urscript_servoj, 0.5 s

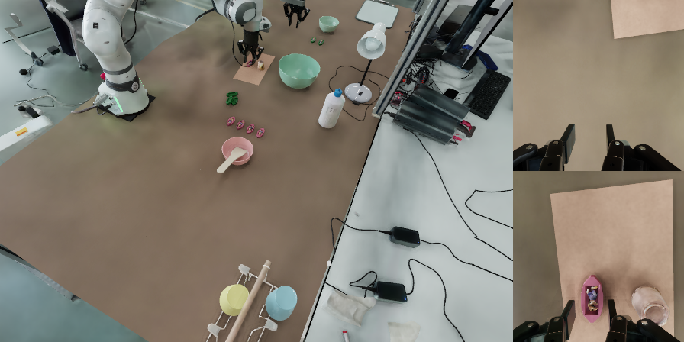R joints 43 36 18 -111 -18 144 -20, 299 12 26, -1 -1 -100, 100 6 -1, 40. L joints -14 4 -17 -141 3 144 57, 417 281 133, 0 0 -100, -100 -1 0, 37. Camera 861 -1142 883, -21 53 -82, 89 45 6
servoj([0.7475, 0.6224, 0.3219, -1.9373, -0.3222, 2.5062, -0.3486]) # right
rq_move(140) # right
servoj([-0.2478, 0.0645, -0.2955, -2.4527, 0.0460, 2.5110, 0.9872]) # left
rq_move(148) # left

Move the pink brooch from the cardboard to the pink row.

servoj([0.7576, 0.6373, 0.3124, -1.9293, -0.3236, 2.5137, -0.3106]) # right
rq_move(138) # right
